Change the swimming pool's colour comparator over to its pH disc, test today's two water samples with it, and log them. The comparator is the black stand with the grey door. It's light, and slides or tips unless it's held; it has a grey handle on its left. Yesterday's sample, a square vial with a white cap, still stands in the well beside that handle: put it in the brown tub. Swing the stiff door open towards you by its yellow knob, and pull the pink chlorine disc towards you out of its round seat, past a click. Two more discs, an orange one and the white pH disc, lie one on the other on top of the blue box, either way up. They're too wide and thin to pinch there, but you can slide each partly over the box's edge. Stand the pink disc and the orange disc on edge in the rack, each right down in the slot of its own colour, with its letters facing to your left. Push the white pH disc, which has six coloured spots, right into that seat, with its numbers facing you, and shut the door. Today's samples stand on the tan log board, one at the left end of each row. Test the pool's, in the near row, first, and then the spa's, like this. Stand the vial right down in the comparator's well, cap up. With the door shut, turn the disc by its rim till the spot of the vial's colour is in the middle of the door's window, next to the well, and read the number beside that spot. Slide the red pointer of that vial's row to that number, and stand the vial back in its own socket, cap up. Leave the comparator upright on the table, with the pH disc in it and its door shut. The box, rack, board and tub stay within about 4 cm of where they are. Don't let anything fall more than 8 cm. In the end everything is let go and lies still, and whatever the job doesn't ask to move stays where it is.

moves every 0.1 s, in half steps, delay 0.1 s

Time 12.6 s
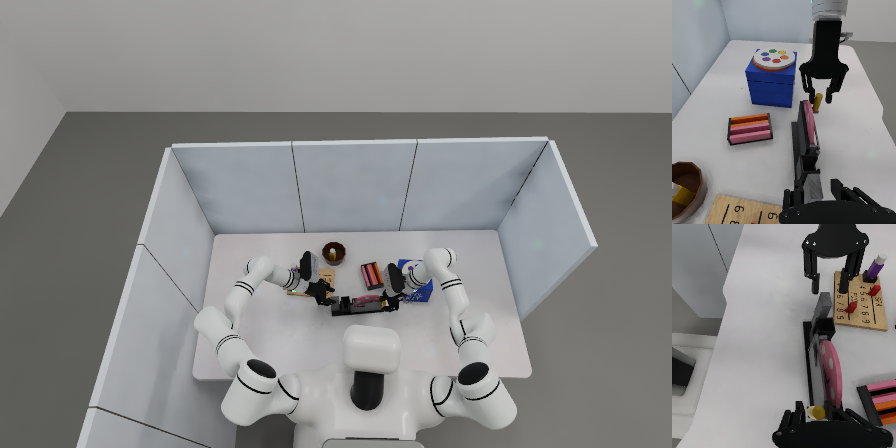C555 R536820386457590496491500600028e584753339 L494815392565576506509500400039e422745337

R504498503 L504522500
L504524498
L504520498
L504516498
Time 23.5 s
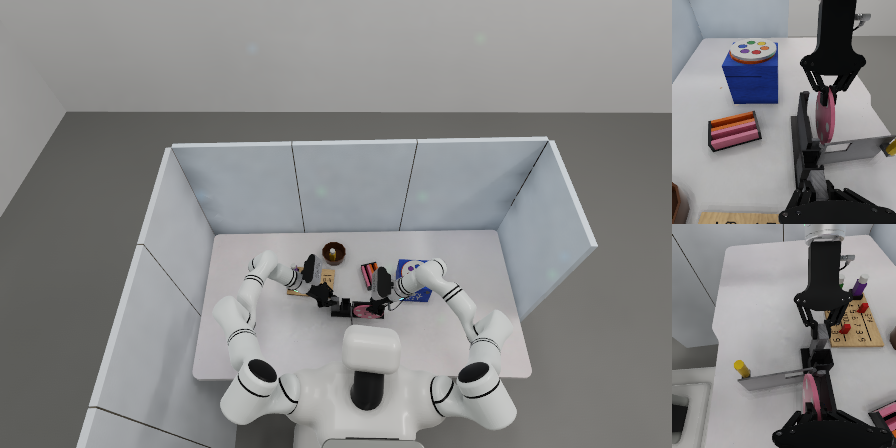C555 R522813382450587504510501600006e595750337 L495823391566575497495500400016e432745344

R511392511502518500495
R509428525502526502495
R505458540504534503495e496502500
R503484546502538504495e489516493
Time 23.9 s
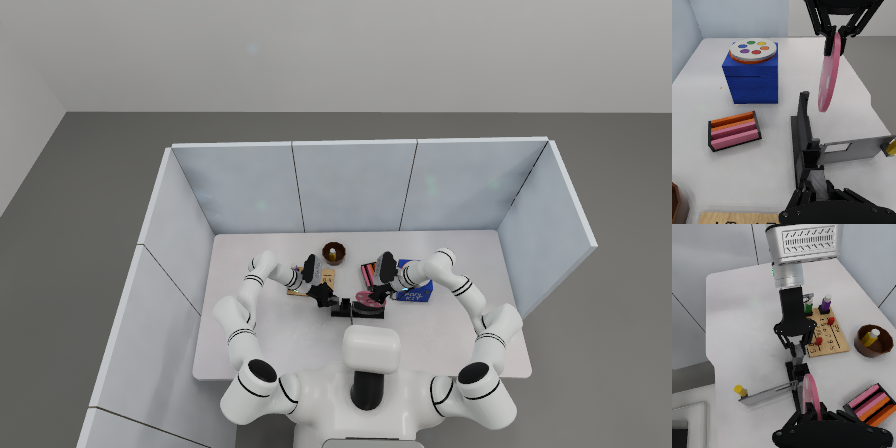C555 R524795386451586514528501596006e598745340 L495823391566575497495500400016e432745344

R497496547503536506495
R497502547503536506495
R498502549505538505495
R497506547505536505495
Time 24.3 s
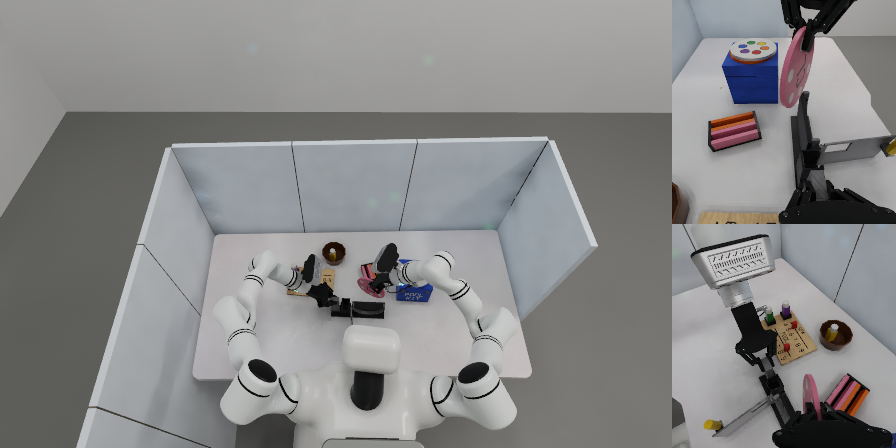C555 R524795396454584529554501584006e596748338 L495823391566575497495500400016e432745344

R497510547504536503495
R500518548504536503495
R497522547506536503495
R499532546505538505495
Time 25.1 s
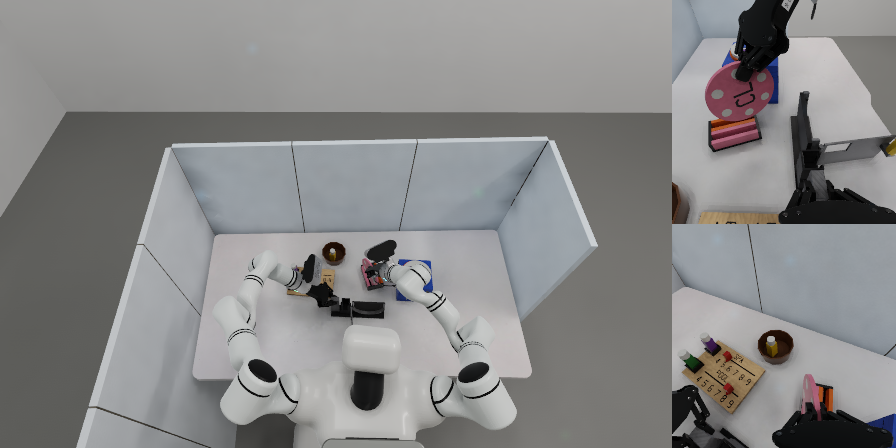C555 R526805415472579555589500545006e584757335 L495823391566575497495500400016e432745344

R496512517502510502495e501490512
R495510513502508500495e510482517
R505506524504512500495
R505508522504512500495
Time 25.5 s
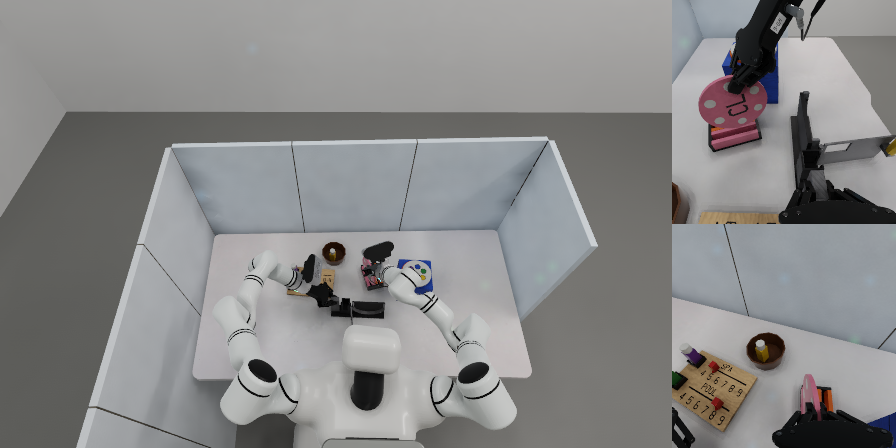C555 R526809419477578558594501535006e582756336 L495823391566575497495500400016e432745344

R498508514502508500495
R497506508502506500495e508482517
R497504508502506502495e515476522
R506500515502506500495
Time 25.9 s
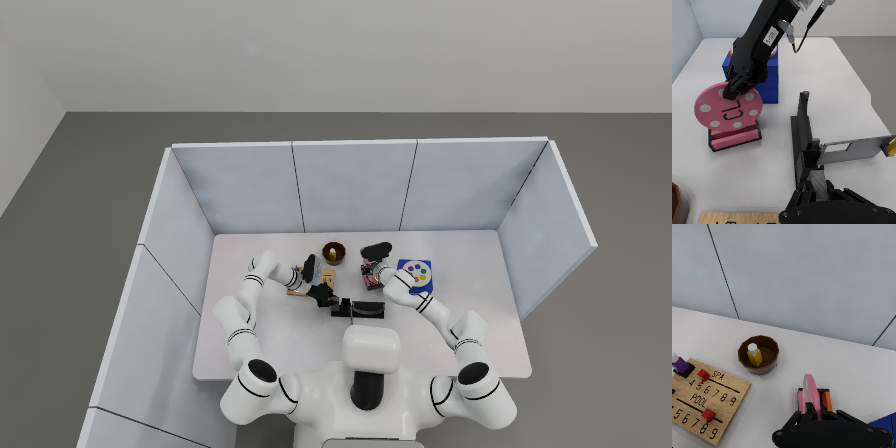C555 R525811421481578560596501529006e581755337 L495823391566575497495500400016e432745344

R506502515502506500495
R499504510502506500495
R497502506e506482515
R496498502e510480517
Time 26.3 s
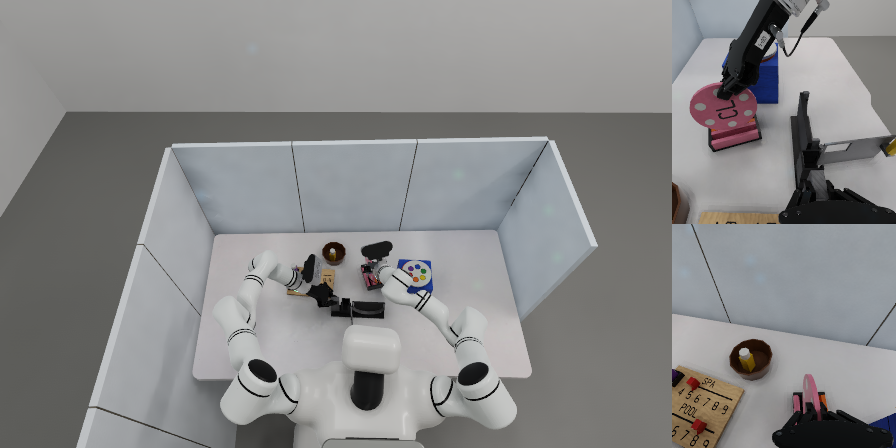C555 R526813423484577561597501525006e581754339 L495823391566575497495500400016e432745344

R503492508
R503496506
hold
hold
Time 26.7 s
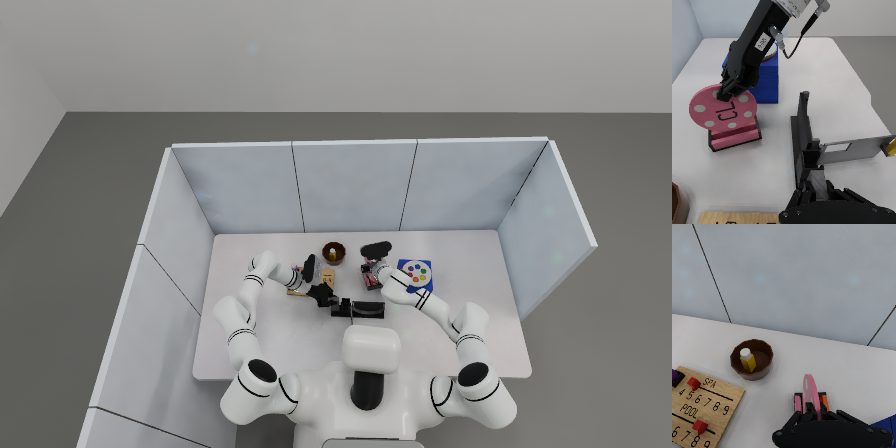C555 R526812423484577562597500525006e582752341 L495823391566575497495500400016e432745344

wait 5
R500504500
R500508500
R502510498
R500512496e509492505
R500514496e511488507
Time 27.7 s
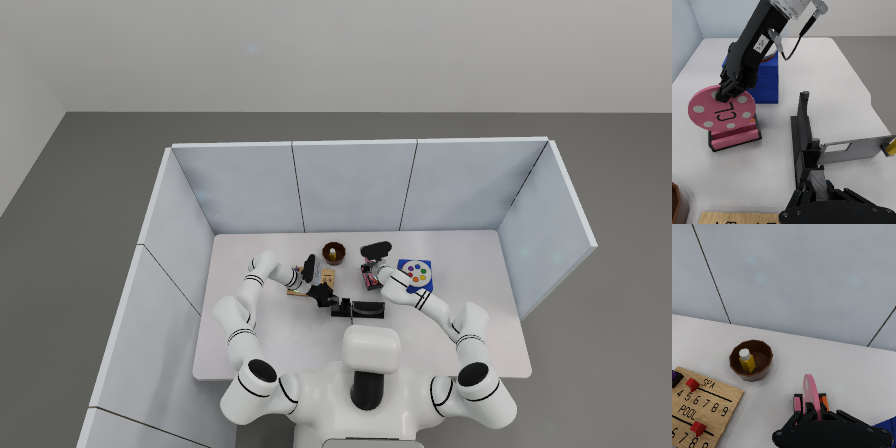C555 R526814423484577562597500525006e582751341 L495823391566575497495500400016e432745344

R502506504
R502506504
R500510500
R500512498
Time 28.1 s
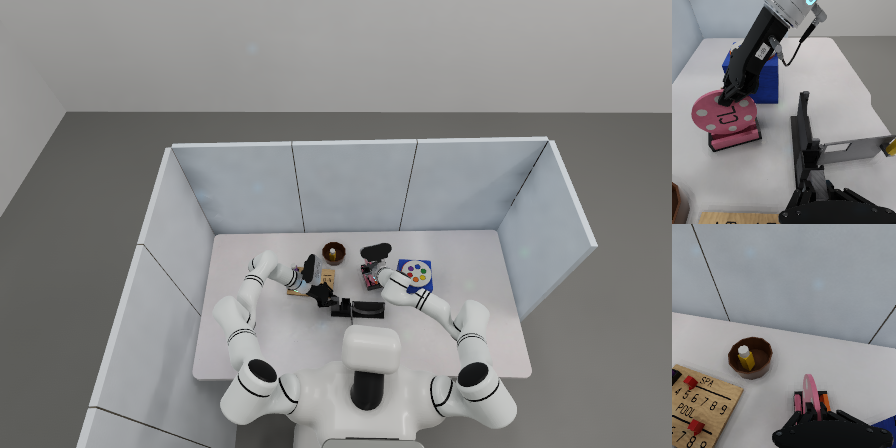C555 R526815424484577562597500525006e583750342 L495823391566575497495500400016e432745344

R500514496e507492505
R500514496e507490507
R500506502
R500506502
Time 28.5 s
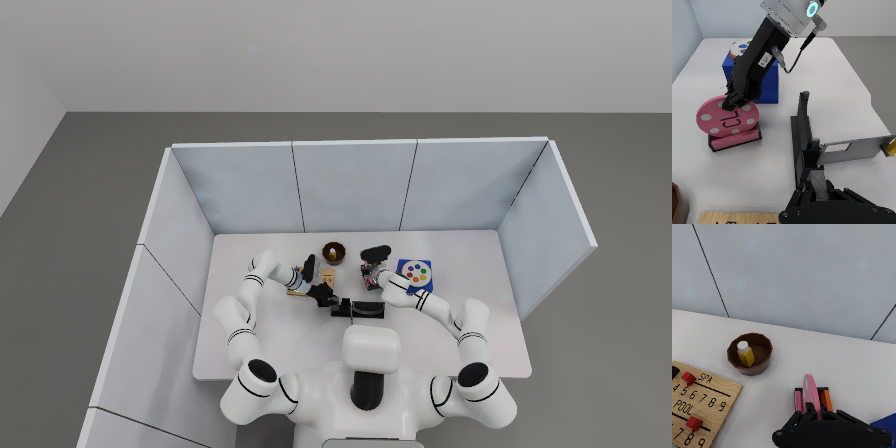C555 R526818423484577562597500525006e583749342 L495823391566575497495500400016e432745344

R500510500
R498512498
R498514498
R500514498e503492506
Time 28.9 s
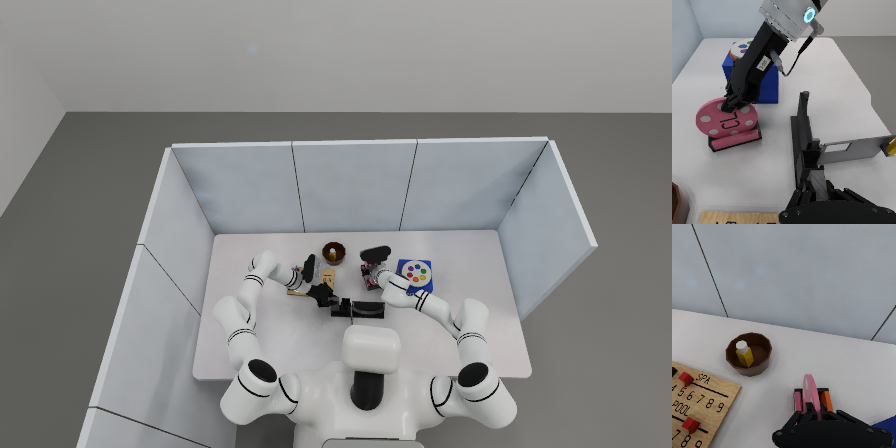C555 R526819424484577562597500525006e583749342 L495823391566575497495500400016e432745344

R500512496e505490507
hold
hold
hold
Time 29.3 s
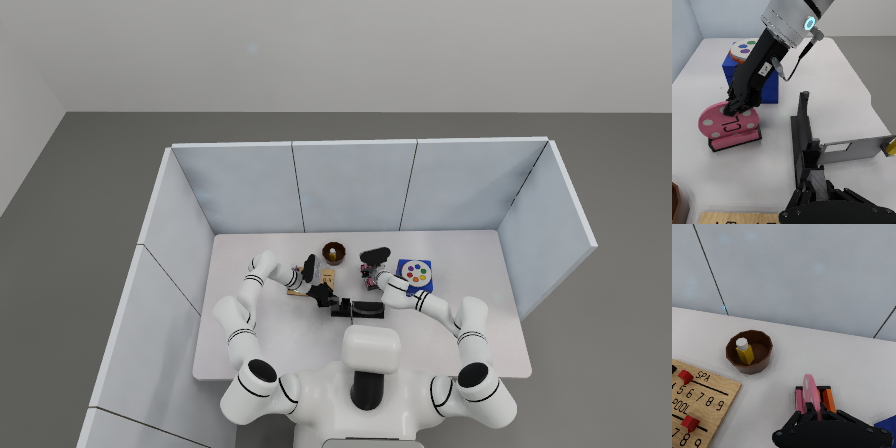C555 R526821423484577562597500525006e583748343 L495823391566575497495500400016e432745344

hold
R502500500500500500521
R502500500500500500521
R500500500500500500516
hold
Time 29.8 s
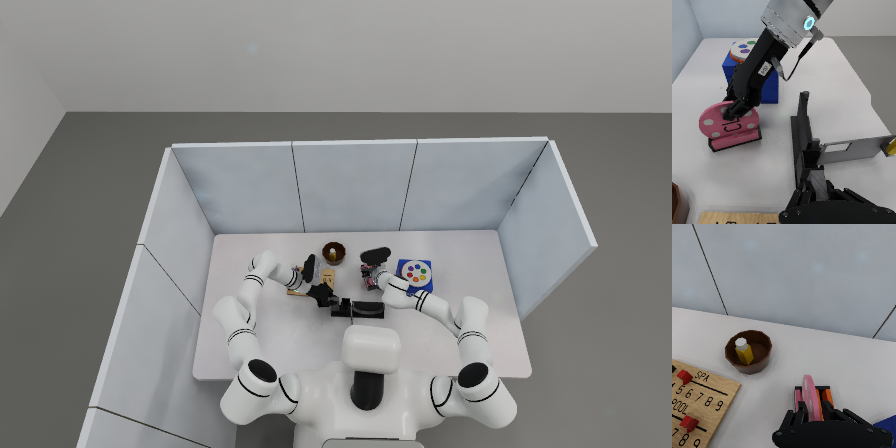C555 R526821423484577562597500525023e584748343 L495823391566575497495500400016e432745344

hold
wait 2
R506462481
R514424462
R551420488
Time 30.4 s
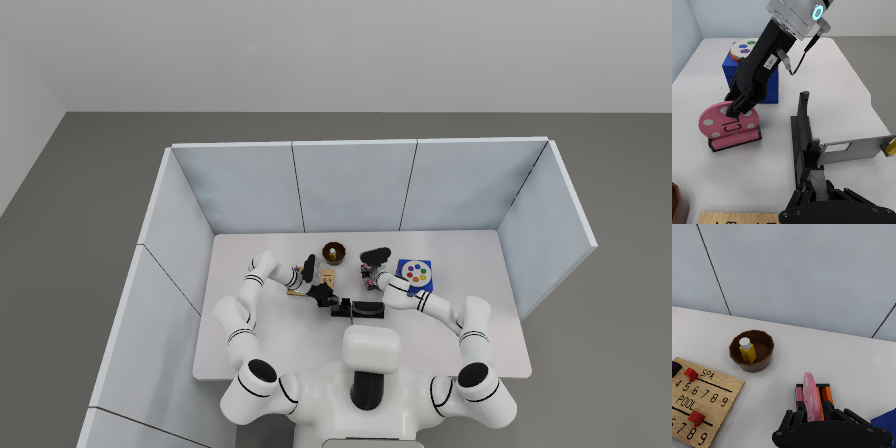C555 R526816420483577562597501526025e586747343 L495823391566575497495500400016e432745344

R586438514500504498500
R596464525491510495500
R581486523485512496500
R569492522485514496500e507484507
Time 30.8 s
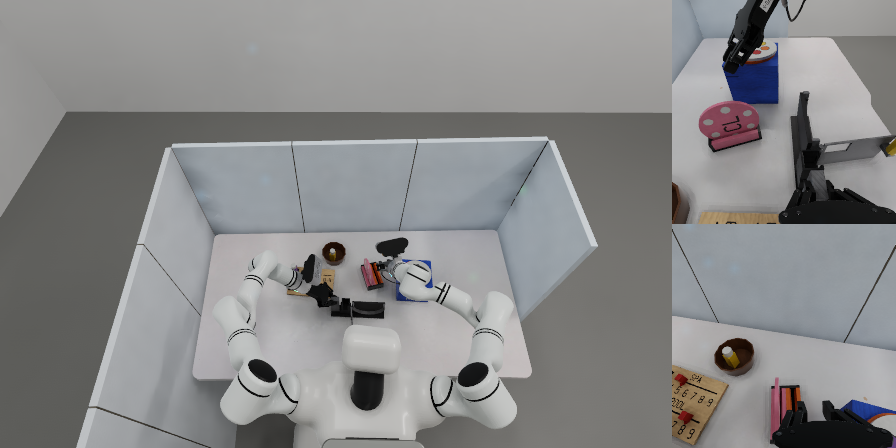C555 R540806421486580559597500522025e596740344 L495823391566575497495500400016e432745344

R569494520484514498500e499486508
R564502517480514498500
R560502517482514498500
R534494514492510499500
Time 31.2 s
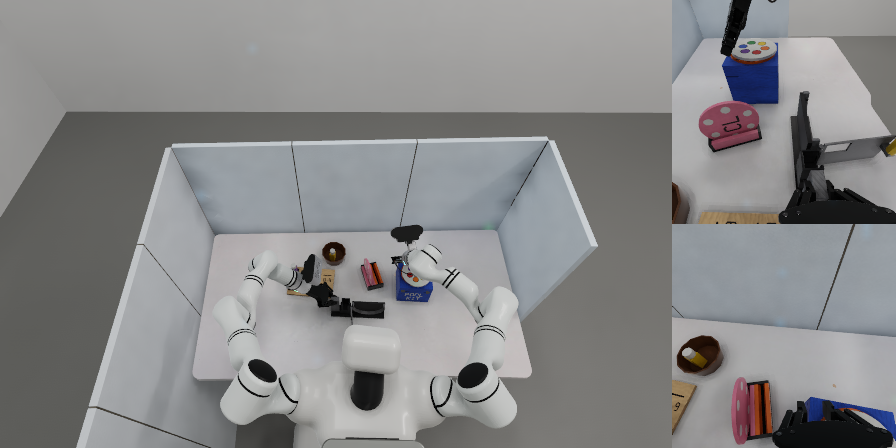C555 R554806425494587549599500513025e596736346 L495823391566575497495500400016e432745344

R525496509492508499500
R527498509490506499500
R529496511492506499500
R523496509494506501500
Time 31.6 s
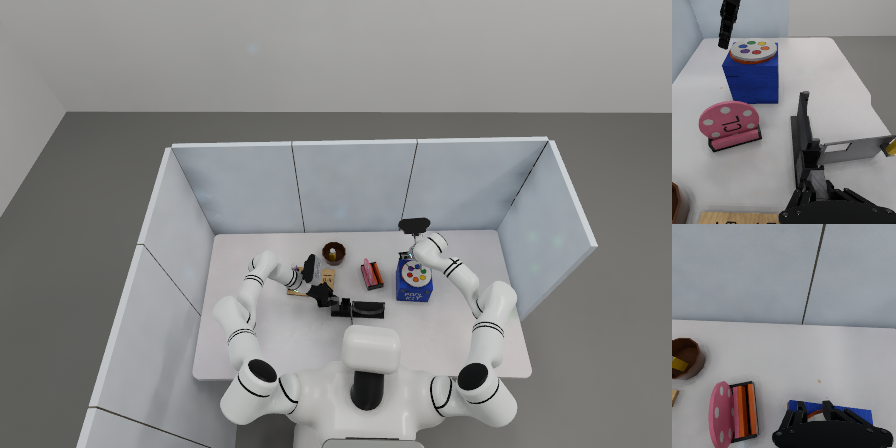C555 R561806427497590543600500507025e594733349 L495823391566575497495500400016e432745344

R517498508496504500500
R515498506496504500500
R511498505
R509496505498502500500
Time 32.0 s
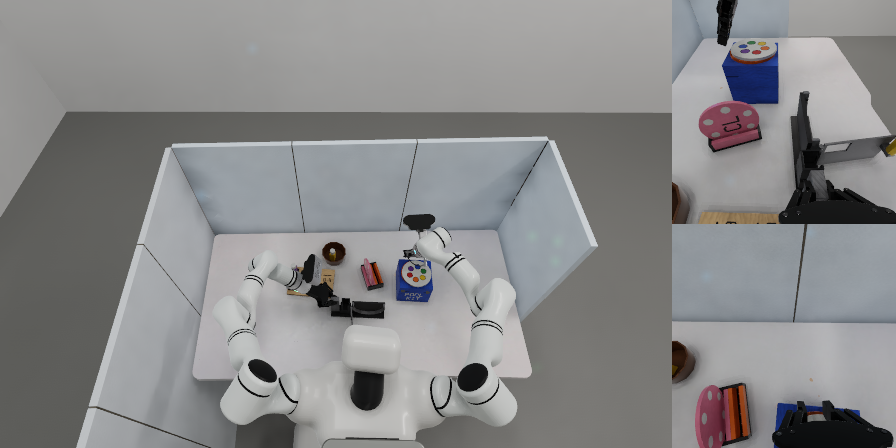C555 R565807428498592540600500504025e593731350 L495823391566575497495500400016e432745344

R509498505498502500500
R509496505498502500500
R509498505496502500500
R504496503
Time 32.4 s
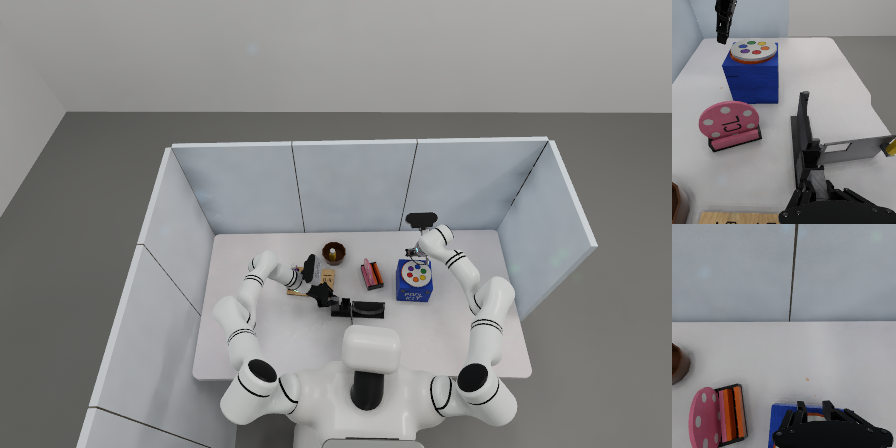C555 R567807429499593538600500502025e593730350 L495823391566575497495500400016e432745344

hold
hold
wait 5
R500516500
R500532498
